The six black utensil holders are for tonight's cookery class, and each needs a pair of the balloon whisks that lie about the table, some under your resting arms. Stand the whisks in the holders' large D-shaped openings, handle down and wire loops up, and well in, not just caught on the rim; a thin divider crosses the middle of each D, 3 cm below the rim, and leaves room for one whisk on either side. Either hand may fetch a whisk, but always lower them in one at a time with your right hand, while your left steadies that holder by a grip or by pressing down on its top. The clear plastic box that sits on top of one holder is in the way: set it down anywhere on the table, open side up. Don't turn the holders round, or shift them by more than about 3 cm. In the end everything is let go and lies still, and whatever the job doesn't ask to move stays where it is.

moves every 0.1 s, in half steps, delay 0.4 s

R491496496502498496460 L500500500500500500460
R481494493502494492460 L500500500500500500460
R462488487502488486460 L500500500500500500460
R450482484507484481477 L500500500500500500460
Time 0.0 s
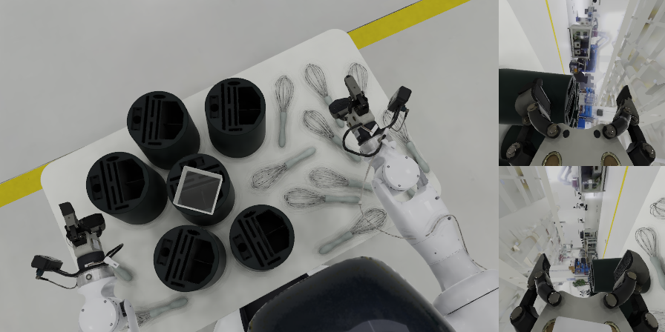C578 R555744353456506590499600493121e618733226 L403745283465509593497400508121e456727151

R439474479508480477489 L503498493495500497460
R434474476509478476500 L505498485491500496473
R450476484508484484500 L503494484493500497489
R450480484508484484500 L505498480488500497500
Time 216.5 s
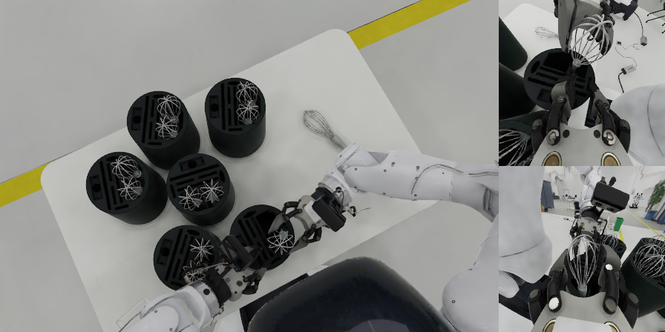C578 R515735257425493435435493576050e627701278 L511747253574545550563478426021e409688172

R503520503509500491490 L493510501
R503514503505500494490 L493510501
R501514503505500494490 L493510501
R501518503506500492490 L493510501
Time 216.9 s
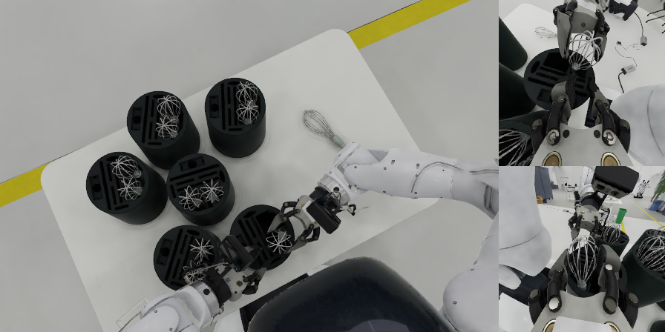C578 R515740258424502435435493576050e626699279 L511747253574545550563478426021e409688172

R503516503506500492490 L493510501
R503510503e498486510 L493510501
R504504502e498488508 L493510501
R502502501 L493510501
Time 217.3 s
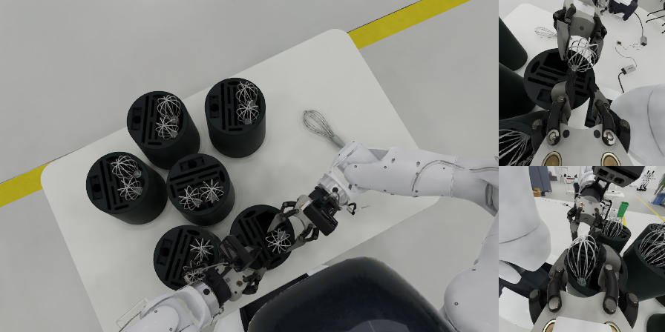C578 R515742258424508435435493575050e626698280 L511747253574545550563478426021e409688172

L493510501
L493510501
L493510501
L493510501
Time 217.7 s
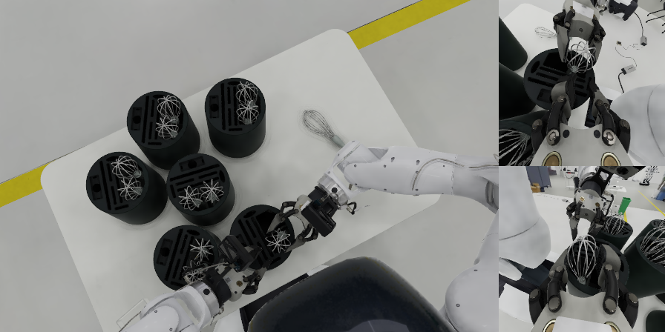C578 R515743258425510435434493575050e626697281 L511747253574545550563478426021e409688172

L493510501
R502502501500500500519 L493510501
R502502501500500500519 L493510501
R502500501500500500516 L493510501
R500500500500500500505 L493510501
L493510501
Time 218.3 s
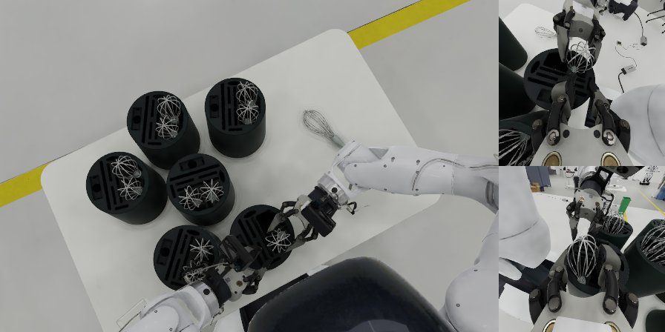C578 R515744258425510435434493575051e626697281 L511747253574545550563478426021e409688172

L493510501
L493510501
R510492507 L493510501
R519484516 L493510501
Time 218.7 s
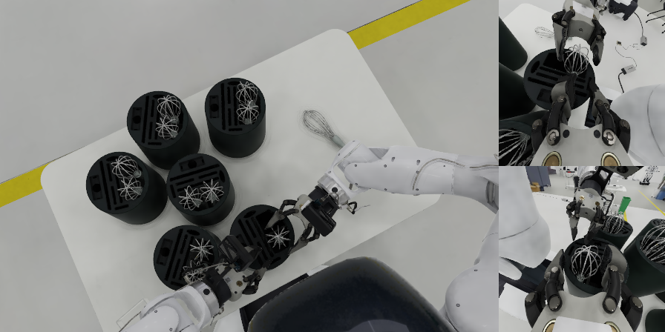C578 R515744259425511435434493575067e626696281 L511747253574545550563478426021e409688172

R533476533501502498500 L493510501
R543472544503504495500 L493510501
R532482537503504495500 L493510501
R524494538505508485500e521462498 L493510501
R526504543506512472500e526454497 L493510501
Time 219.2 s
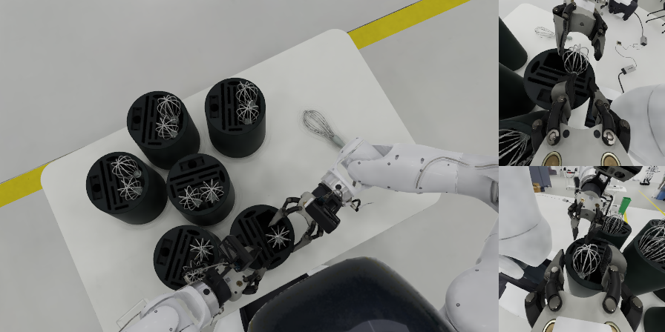C578 R519741261425511435434494575067e629694281 L511747253574545550563478426021e409688172

R523510546509516467500 L493510501
R513516539509518467500 L493510501
R509520533507518466500 L493510501
R509522533504518467500 L493510501
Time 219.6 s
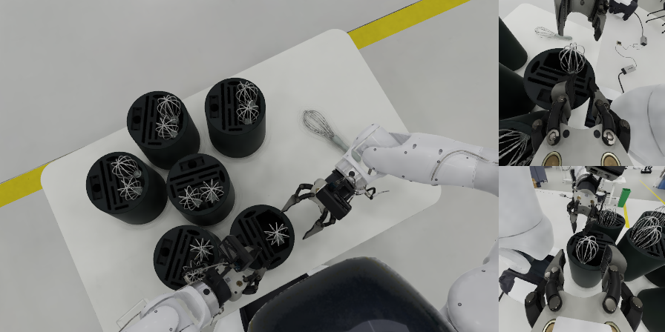C578 R525740270423522440438500579067e633688280 L511747253574545550563478426021e409688172

R507522536504518469500 L493510501
R507522541502518468500 L493510501
R509520546500518467500 L493510501
R510520549500516467500 L493510501
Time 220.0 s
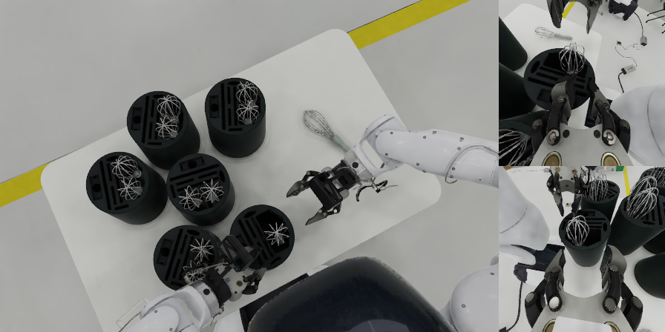C578 R526744277424544452451511587067e637682279 L511747253574545550563478426021e409688172

R511520553500518467500 L493510501
R512520556497518468500 L493510501
R513520557497518468500 L493510501
R513520561500520467500 L493510501
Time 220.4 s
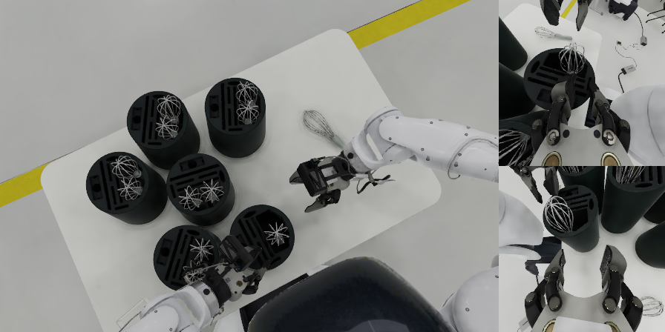C578 R529750286432562461467521592067e636679280 L511747253574545550563478426021e409688172

R513518561499520469500 L493510501
R513518561499520469500 L493510501
R515520562501522470500 L493510501
R513520561501522470500 L493510501
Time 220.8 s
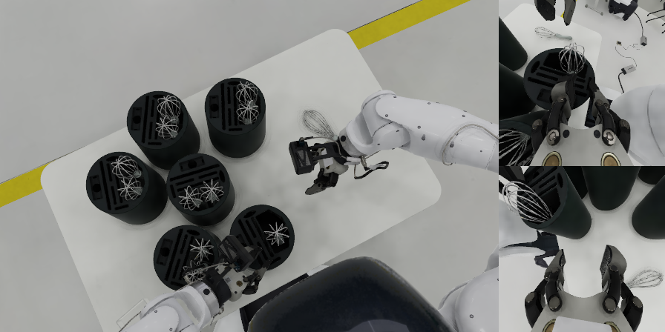C578 R532754298445577469487529595067e631677284 L511747253574545550563478426021e409688172

R515522562501524470500 L493510501
R513520561503524470500 L493510501
R514522560505524471500 L493510501
R513522561505524471500 L493510501
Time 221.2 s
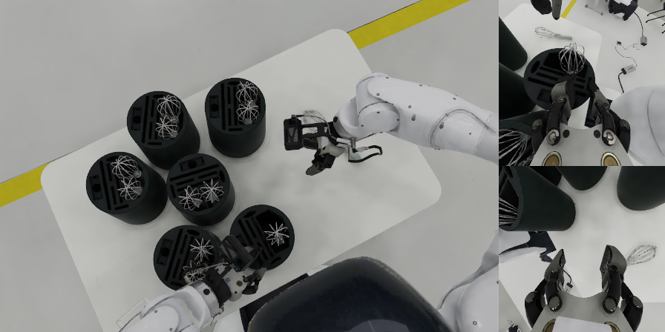C578 R536759311459588476510530595067e625676289 L511747253574545550563478426021e409688172

R513524561505524471500 L493510501
R513524563506526472500 L493510501
R512528560510526474500 L493510501
R512532560510526474500 L493510501
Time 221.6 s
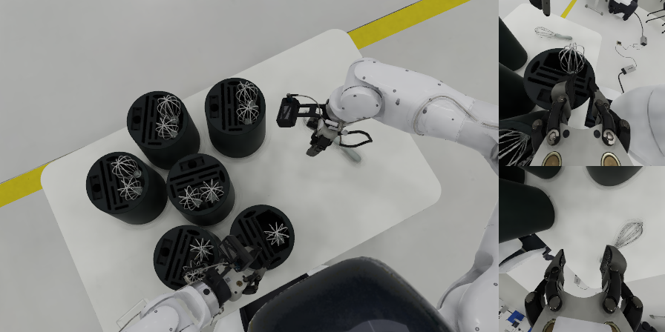C578 R539764324476596484533523592067e616676293 L511747253574545550563478426021e409688172

R512540556510524474500 L493510501
R510544555512524475500 L493510501
R504530530508514484500 L493510501
R502530521505510489500 L493510501
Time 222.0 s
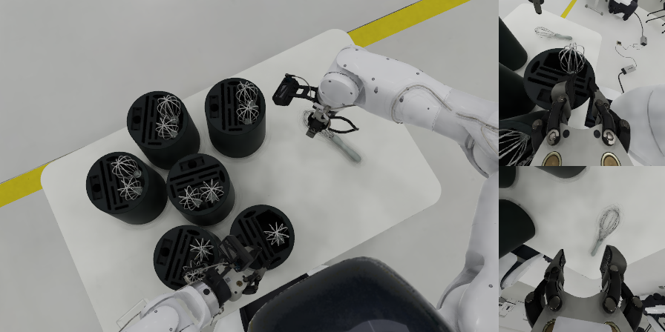C578 R542769337493600493554510584067e606677297 L511747253574545550563478426021e409688172

R503536521505510489500 L493510501
R504538520505508489500 L493510501
R501528512503506493500 L493510501
R502524505 L493510501
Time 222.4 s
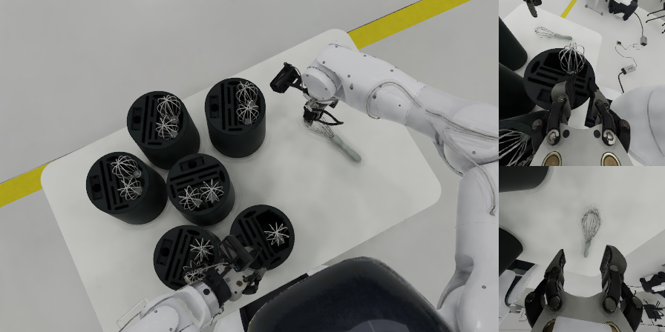C578 R544776345505600499564497577067e595680298 L511747253574545550563478426021e409688172

R502524501 L493510501
R503522499 L493510501
R503518499 L493510501
R502516501 L493510501
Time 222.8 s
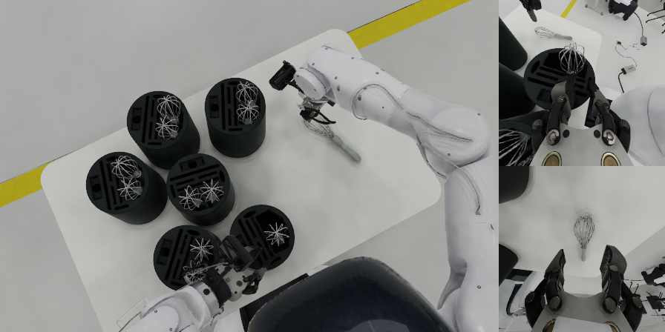C578 R545782348510599501568492573067e590683298 L511747253574545550563478426021e409688172

R502518501 L493510501
R502518501 L493510501
R501514498 L493510501
R501506498 L493510501
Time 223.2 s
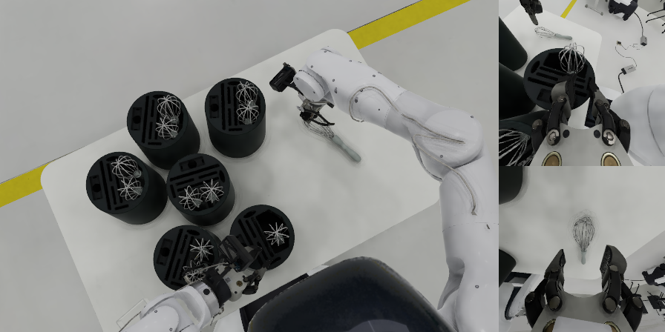C578 R545785349510599501568492573067e588686298 L511747253574545550563478426021e409688172

L493510501
L493510501
L493510501
L493510501
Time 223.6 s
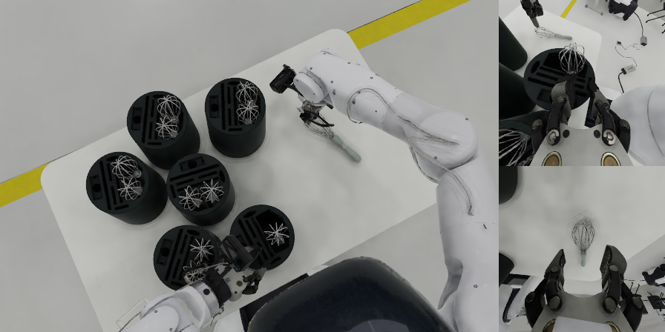C578 R545787349511599501568492573067e586687297 L511747253574545550563478426021e409688172

L493510501
L493510501
L493510501
R496522505505500494500 L493510501
R492542507511500490500 L493510501
R489532499508500493500 L493510501
R495528497 L493510501
R503530503 L493510501
R504534500 L493510501
R501526498 L493510501
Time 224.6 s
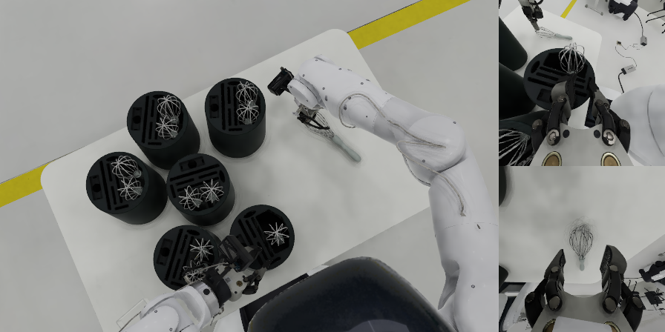C578 R544793349515599506567485573067e583690296 L511747253574545550563478426021e409688172

R500520500 L493510501
R500516500 L493510501
R500516500 L493510501
R500516500 L493510501
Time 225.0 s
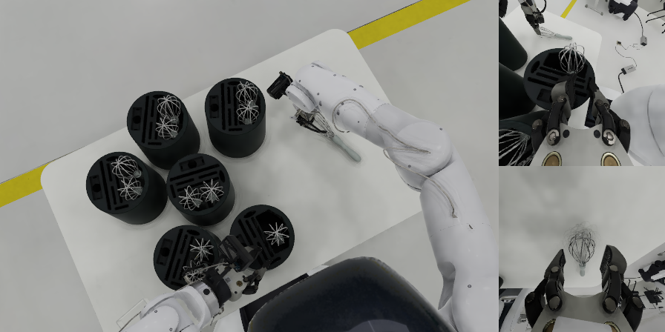C578 R545798350516599507567484572067e579694295 L511747253574545550563478426021e409688172

R500514500 L493510501
R500512500 L493510501
R498506499 L493510501
L493510501
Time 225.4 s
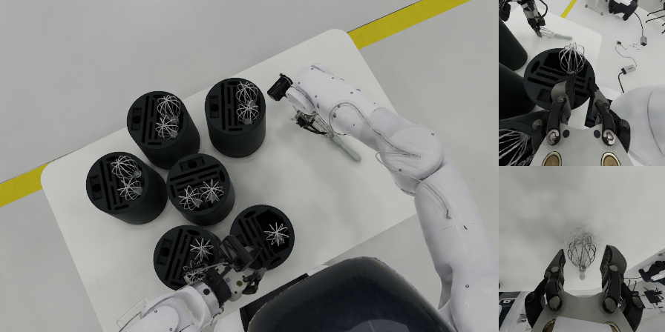C578 R545801350516599507567484573067e577696293 L511747253574545550563478426021e409688172

L493510501
L493510501
L493510501
L493510501
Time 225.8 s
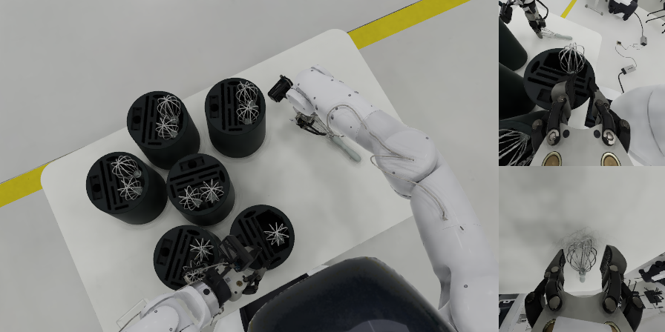C578 R546803350516599507567484572067e576698292 L511747253574545550563478426021e409688172

L493510501
L493510501
L493510501
R500500500501500498460 L493510501
R500500500501500498460 L493510501
R500500500500500500460 L493510501
R504502502500500500460 L493510501
R504502502500500500460 L493510501
R502500501500500500460 L493510501
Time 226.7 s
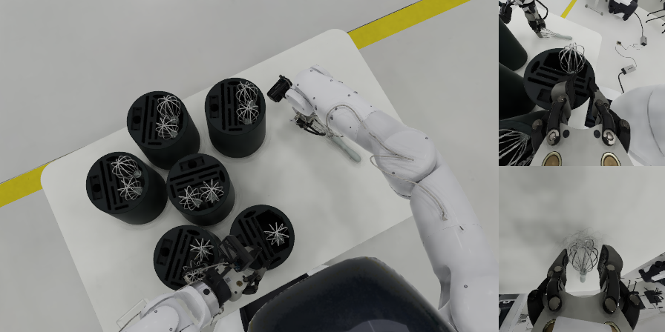C578 R545803350516598507567484573048e575698292 L511747253574545550563478426021e409688172

R500478500 L493510501
R500458500501502498490 L493510501
R499428502499500502490 L493510501
R499412497497496505490 L493510501
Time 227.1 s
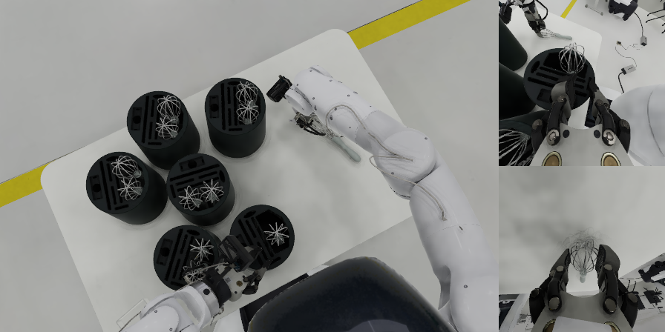C578 R545803350516599507567484573048e576696293 L511747253574545550563478426021e409688172

R498396486494490517490 L493510501
R496388471489486524490 L493510501
R495394463487482527490 L493510501
R488406459488480530490 L493510501
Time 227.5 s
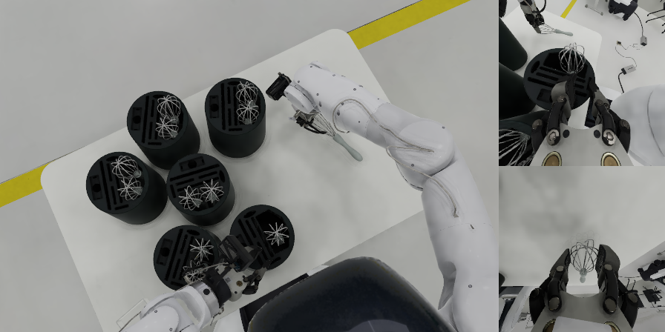C578 R544791348515599506566486574048e585689296 L511747253574545550563478426021e409688172

R484418453489480533490 L493510501
R480422453489480533490 L493510501
R481428451490480531490 L493510501
R478430452493480530490 L493510501
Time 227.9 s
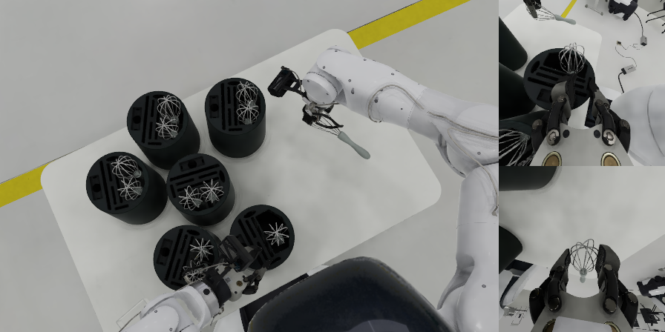C578 R541771340496600497556505583048e602679297 L511747253574545550563478426021e409688172

R477432450494480532490 L493510501
R475434449496480533490 L493510501
R475436449496480533490 L493510501
R473436448496480533490 L493510501
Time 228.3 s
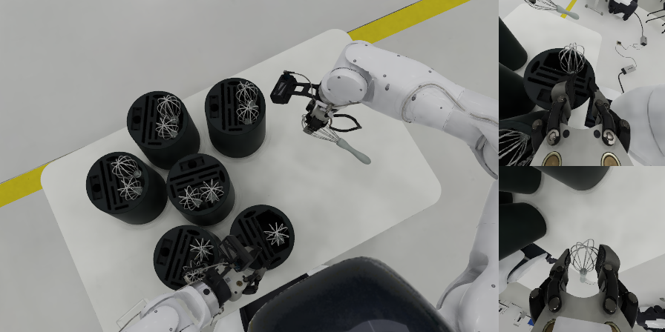C578 R536756329475596488539522589048e615674294 L511747253574545550563478426021e409688172

R475436449497482534490 L493510501
R475438449499482535490 L493510501
R476440447499484535490 L493510501
R475442444499484535490 L493510501
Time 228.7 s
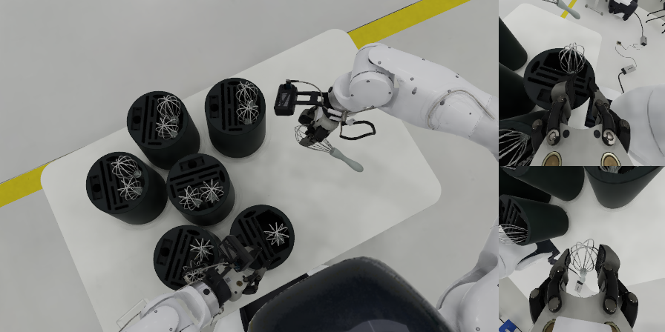C578 R530742318455587479518533593048e624673290 L511747253574545550563478426021e409688172

R475442444502484534490 L493510501
R474442446502486534490 L493510501
R474442446501488536490e526514477 L493510501
R475444444503488537490e523516478 L493510501
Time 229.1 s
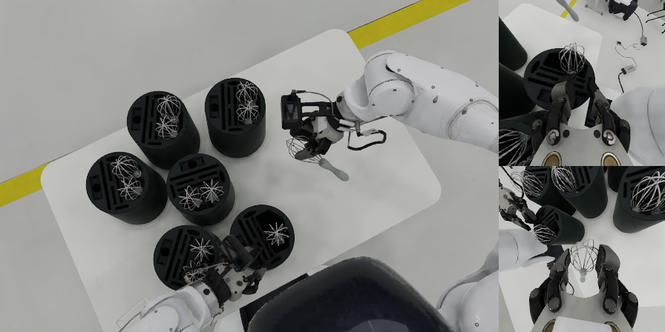C578 R524729306437572471497535594048e630673285 L511747253574545550563478426021e409688172

R476446443503488537490 L493510501
R476446443504488535490 L493510501
R475446444506490536490 L493510501
R473446444505492537490 L493510501
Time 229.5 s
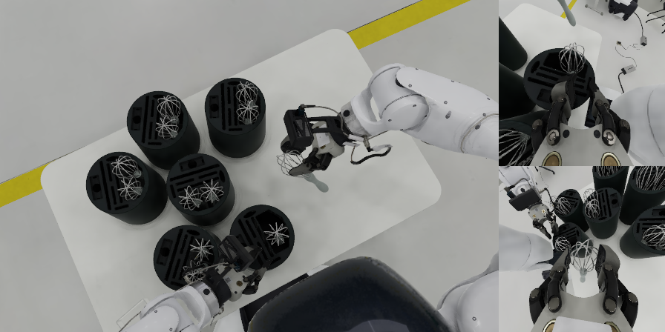C578 R518716295423554466479529593048e635674281 L511747253574545550563478426021e409688172

R476456447505494533490 L493510501
R479464451504494529490 L493510501
R483470461502496525490 L493510501
R485474466502498521490 L493510501
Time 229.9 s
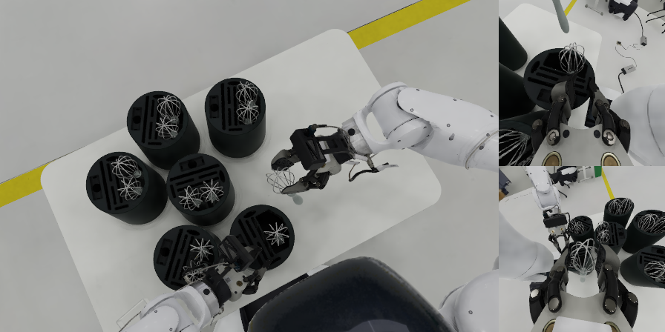C578 R512705284414533462466517592047e638676278 L511747253574545550563478426021e409688172

R491486481501500512490 L493510501
R499496493 L493510501
L493510501
L493510501
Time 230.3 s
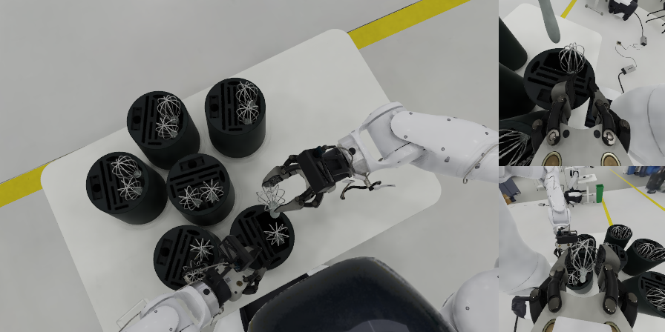C578 R508698275410518460461507592047e639677277 L511747253574545550563478426021e409688172

L493510501
L493510501
L493510501
L493510501
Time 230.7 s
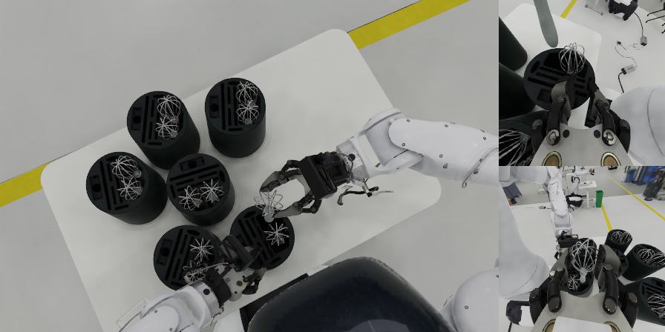C578 R508697274410516460460507592047e639678277 L511747253574545550563478426021e409688172

L493510501
R500514500 L493510501
R501530498497500503490 L493510501
R501548494 L493510501
R502560492 L493510501
R502568492 L493510501
R502574492 L493510501
R502562492 L493510501
R502560492 L493510501
